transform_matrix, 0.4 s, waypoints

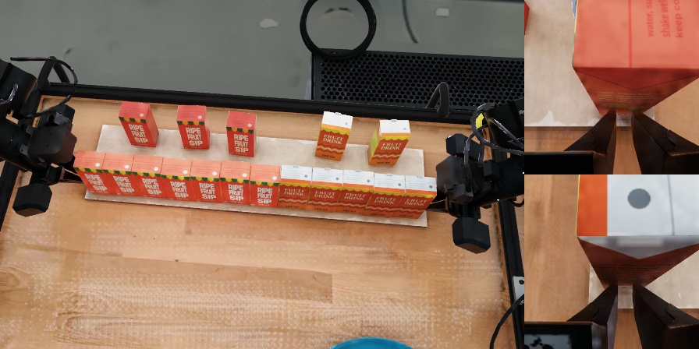R 184 -294 42, 0 58 -82, 100 -1 -1, 9. L 187 299 41, -1 -57 -82, -100 0 1, 9. Camera -160 -30 848, 42 2 -91, 8 -100 1
right matrix: 0.020 1.000 -0.003 0.184 0.818 -0.014 0.576 -0.294 0.575 -0.014 -0.818 0.042; gripper: 0.009
left matrix: 0.006 -1.000 -0.011 0.187 -0.820 0.001 -0.573 0.299 0.573 0.012 -0.820 0.041; gripper: 0.009

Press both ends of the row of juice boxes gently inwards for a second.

right matrix: 0.019 1.000 -0.004 0.184 0.814 -0.013 0.581 -0.288 0.580 -0.014 -0.814 0.043
left matrix: 0.006 -1.000 -0.020 0.187 -0.817 0.007 -0.576 0.298 0.576 0.020 -0.817 0.041; gripper: 0.008
